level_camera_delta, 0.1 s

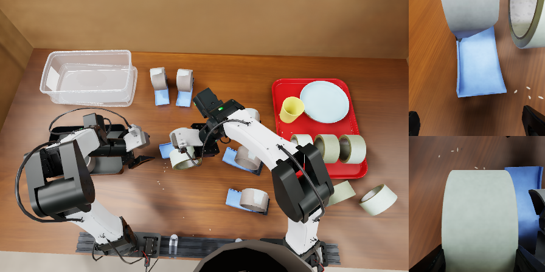R -40 791 284, -49 86 -14, -28 -1 96, 48. L -194 846 316, 74 63 24, 28 3 -96, 79. Camera 908, 0 92 39, 100 0 0

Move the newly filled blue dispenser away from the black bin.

R500500500500500500456 L523526498497495498499
